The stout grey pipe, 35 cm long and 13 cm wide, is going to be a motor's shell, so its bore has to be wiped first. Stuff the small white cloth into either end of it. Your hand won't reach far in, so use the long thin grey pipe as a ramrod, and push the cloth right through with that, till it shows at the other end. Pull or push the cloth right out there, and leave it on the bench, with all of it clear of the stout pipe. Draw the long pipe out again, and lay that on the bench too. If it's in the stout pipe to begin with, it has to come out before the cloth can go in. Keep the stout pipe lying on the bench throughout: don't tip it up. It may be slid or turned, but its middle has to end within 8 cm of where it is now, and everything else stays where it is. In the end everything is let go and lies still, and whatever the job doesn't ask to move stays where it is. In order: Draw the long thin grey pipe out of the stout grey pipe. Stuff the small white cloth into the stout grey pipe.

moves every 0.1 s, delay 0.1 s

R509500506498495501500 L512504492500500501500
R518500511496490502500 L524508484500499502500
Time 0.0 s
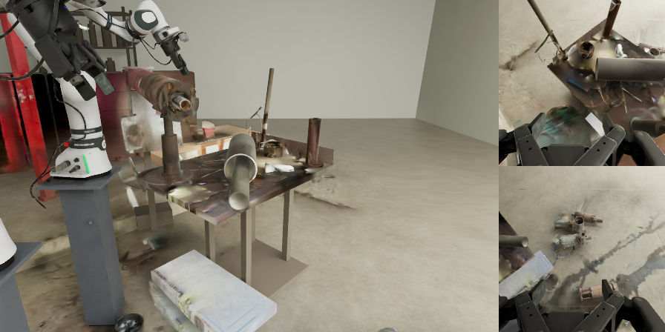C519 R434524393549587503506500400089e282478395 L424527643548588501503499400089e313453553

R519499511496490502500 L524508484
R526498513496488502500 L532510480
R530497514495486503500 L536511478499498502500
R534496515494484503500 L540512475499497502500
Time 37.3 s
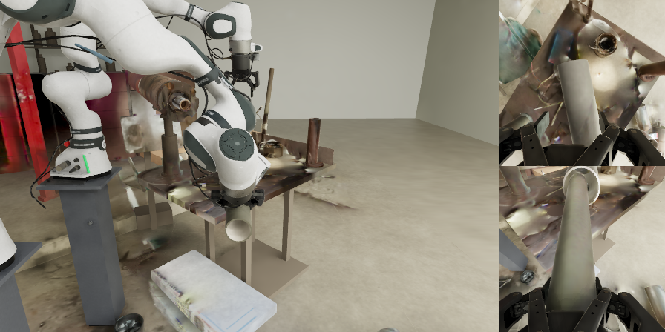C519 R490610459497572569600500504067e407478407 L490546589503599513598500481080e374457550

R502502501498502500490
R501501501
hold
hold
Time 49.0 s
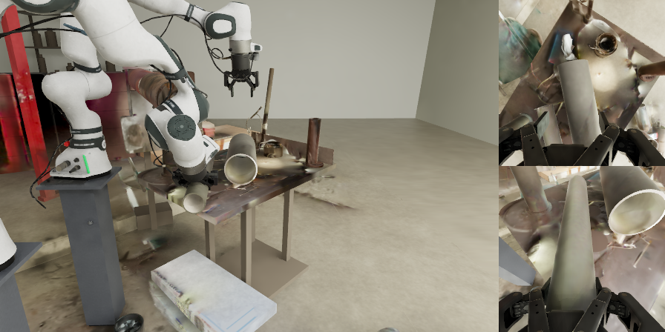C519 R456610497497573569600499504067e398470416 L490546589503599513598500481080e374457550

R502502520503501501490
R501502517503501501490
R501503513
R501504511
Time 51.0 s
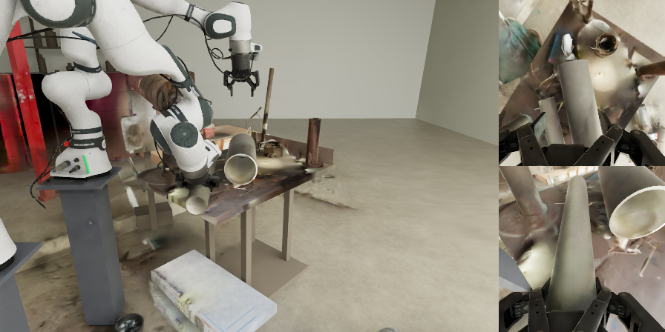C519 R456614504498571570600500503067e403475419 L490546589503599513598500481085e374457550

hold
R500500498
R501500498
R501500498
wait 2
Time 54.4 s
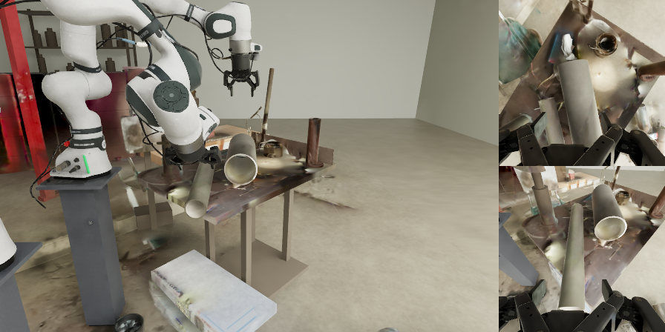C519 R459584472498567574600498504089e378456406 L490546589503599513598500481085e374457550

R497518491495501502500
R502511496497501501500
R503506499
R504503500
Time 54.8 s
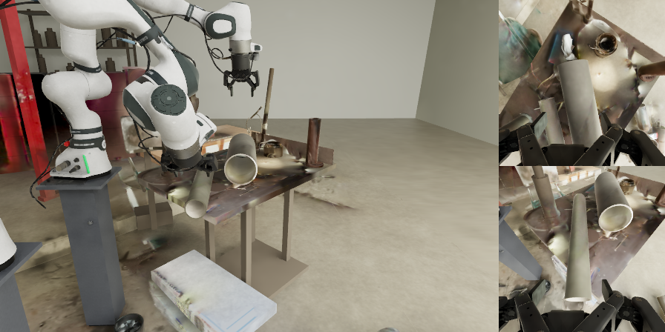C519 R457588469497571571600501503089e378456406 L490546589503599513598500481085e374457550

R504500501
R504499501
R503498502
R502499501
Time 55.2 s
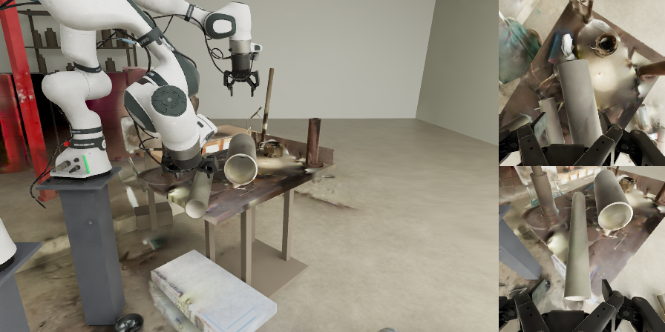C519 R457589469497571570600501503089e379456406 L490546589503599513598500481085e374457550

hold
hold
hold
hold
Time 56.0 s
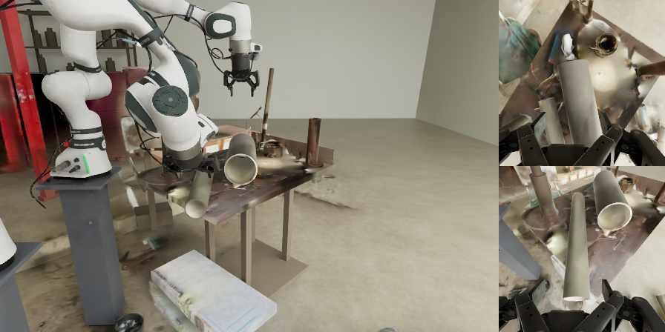C519 R458589469497571571600501503089e379456406 L490546589503599513598500481085e374457550

hold
hold
hold
hold
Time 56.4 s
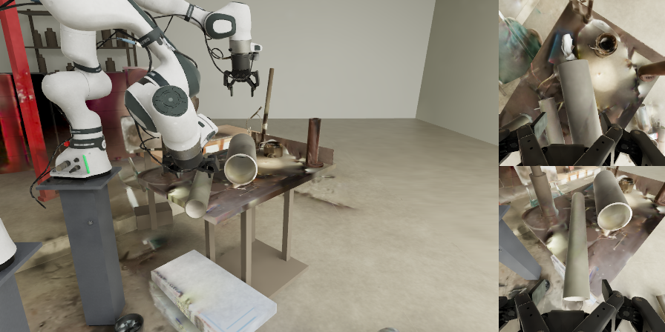C519 R458589469497571571600501503089e379456406 L490546589503599513598500481085e374457550

hold
hold
hold
hold
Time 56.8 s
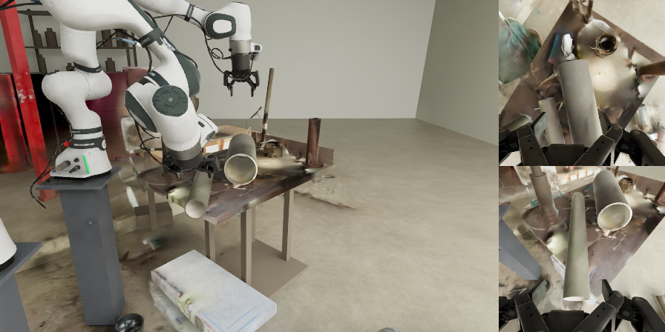C519 R458589469497571571600501503089e379456406 L490546589503599513598500481085e374457550

done
